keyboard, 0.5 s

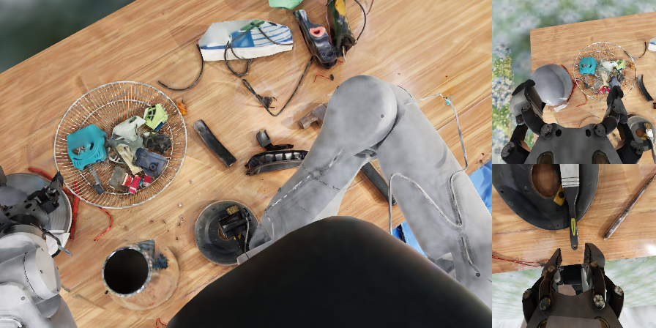R 32 1019 60, -6 99 9, 89 1 46, 42. L -422 807 184, -34 59 73, 91 1 42, 120. Camera 1089, 0 96 28, 100 0 0

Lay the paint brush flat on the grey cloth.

R> a2 f34 w4 k2 q1 l1 x42
